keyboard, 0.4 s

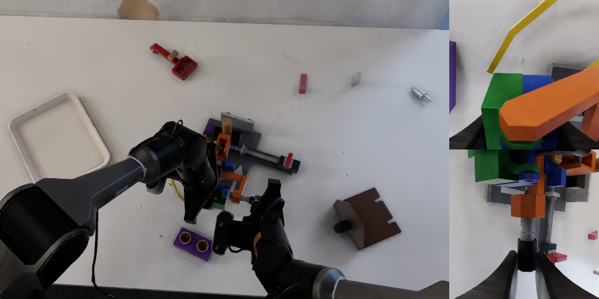R 53 764 241, -7 71 70, 18 -68 71, 14. L -48 808 277, 15 99 -6, 24 2 97, 40. Camera 873, -2 90 43, 100 2 0

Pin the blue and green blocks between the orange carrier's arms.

R> a8 w3 x14 L> x40
